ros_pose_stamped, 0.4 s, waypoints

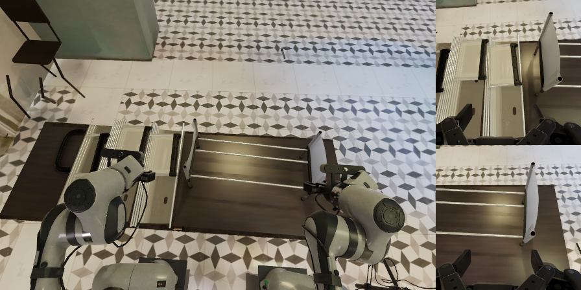R 350 -343 390, 49 -2 -87, -1 -100 2, 90. L 351 331 396, 50 0 -87, -2 -100 -2, 89. Camera 65 35 1175, 48 1 -88, 6 -100 2
right_pose: {position: {x: 0.3497, y: -0.3426, z: 0.3900}, orientation: {x: 0.967, y: -0.001, z: 0.254, w: 0.012}}
right_gripper: {position: 0.0896}
left_pose: {position: {x: 0.3507, y: 0.3311, z: 0.3956}, orientation: {x: -0.966, y: 0.011, z: -0.260, w: 0.005}}
left_gripper: {position: 0.0892}

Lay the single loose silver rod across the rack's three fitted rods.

left_pose: {position: {x: 0.3595, y: 0.3245, z: 0.3565}, orientation: {x: -0.970, y: 0.007, z: -0.243, w: -0.010}}
left_gripper: {position: 0.0817}
